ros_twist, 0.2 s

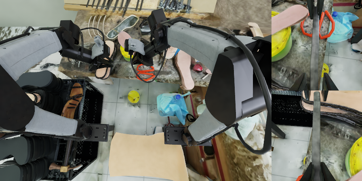R 327 18 117, -8 69 -72, 99 11 -1, 9. L 317 127 122, 8 -74 -67, -99 -11 1, 21. Camera 51 -19 586, 28 4 -96, 3 -100 -4

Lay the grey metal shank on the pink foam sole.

right_twist: {linear: {x: 0.000, y: 0.000, z: 0.000}, angular: {x: 0.00, y: 0.00, z: 0.00}}
right_gripper: {position: 0.003}
left_twist: {linear: {x: -0.006, y: 0.027, z: 0.020}, angular: {x: 0.00, y: 0.00, z: 0.03}}
left_gripper: {position: 0.022}
